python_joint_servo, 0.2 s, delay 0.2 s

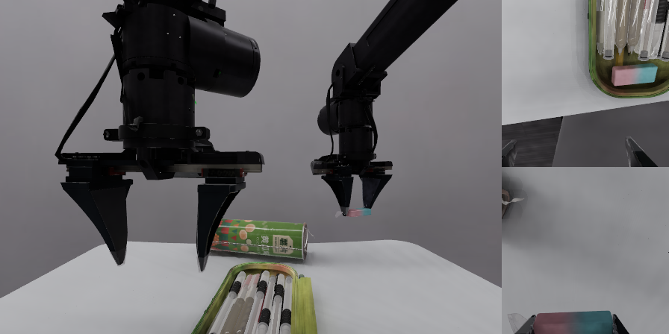R joints 15 135 119 -69 2 -9, 458 -190 101, 1 -1 -100, 39 -92 1, 47. L joints -50 99 64 -54 -2 -42, 192 74 112, -2 1 -100, -14 -99 -1, 70. Camera -28 -8 190, 100 2 -3, 2 -100 -1
right.servo_j([0.263, 2.357, 2.069, -1.211, 0.029, -0.152])
right.gripper.move(0.047)
left.servo_j([-0.873, 1.725, 1.116, -0.939, -0.031, -0.739])
left.gripper.move(0.070)

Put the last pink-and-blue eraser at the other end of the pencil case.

right.servo_j([0.500, 2.251, 1.881, -1.114, 0.041, 0.425])
right.gripper.move(0.036)
left.servo_j([-0.671, 1.519, 0.910, -0.919, -0.024, -0.523])
